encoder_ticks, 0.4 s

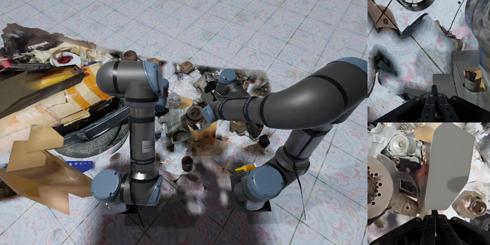R joints -59 -101 -130 -35 90 -4, 450 -181 277, 7 5 -100, 57 -82 0, 0. L joints -94 -135 -108 -34 100 -16, 533 179 93, -12 19 -97, 17 -96 -21, 0. Camera -175 -6 1206, 51 1 -86, -1 -100 -2
1379,904,565,1654,3076,2008,0,980,507,816,1661,3191,1871,0

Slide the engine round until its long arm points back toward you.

1360,887,593,1643,3081,1944,0,980,518,795,1658,3181,1830,0
